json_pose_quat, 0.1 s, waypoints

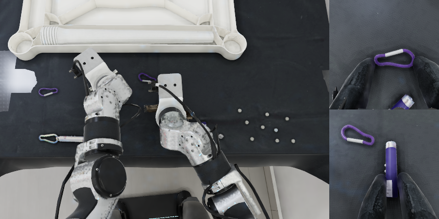R 365 -55 11, 64 -1 -76, -1 -100 0, 13. L 415 100 12, 40 27 -88, 55 -84 -1, 47. Camera 149 -8 719, 26 -5 -96, -11 -99 3
{"right": {"position": [0.365, -0.055, 0.011], "rotation": [0.001, 0.939, -0.005, 0.343], "gripper": 0.013}, "left": {"position": [0.415, 0.100, 0.012], "rotation": [0.074, -0.929, -0.277, -0.236], "gripper": 0.047}}

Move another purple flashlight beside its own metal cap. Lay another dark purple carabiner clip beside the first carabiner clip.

{"right": {"position": [0.365, -0.054, 0.017], "rotation": [0.004, 0.942, -0.003, 0.337], "gripper": 0.000}, "left": {"position": [0.415, 0.100, 0.019], "rotation": [0.074, -0.929, -0.277, -0.235], "gripper": 0.040}}
